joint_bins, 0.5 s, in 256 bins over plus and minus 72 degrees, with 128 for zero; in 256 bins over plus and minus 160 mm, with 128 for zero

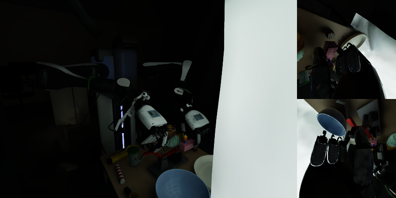R joints -8 -66 51 -62 -46 4, 466 -97 125, -3 57 -82, -100 -4 1, 16, tips 49 88 59, 51 47 65, 27 74 -2, 39 71 -18, 48 69 -36. L joints 27 -61 51 82 42 -34, 447 141 50, 2 -43 -90, 100 5 0, 28, tips 33 -105 64, 36 -41 72, 25 -74 9, 40 -72 -4, 57 -69 -15. Camera 821 -345 411, -81 53 -25, 55 84 0

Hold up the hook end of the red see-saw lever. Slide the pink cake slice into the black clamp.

128 128 128 128 128 128 0 128 128 128 128 128 128 128 128 128 128 128 128 128 128 128 129 122 131 130 131 126 0 128 128 128 128 128 128 128 128 128 128 128 128 128 128 128
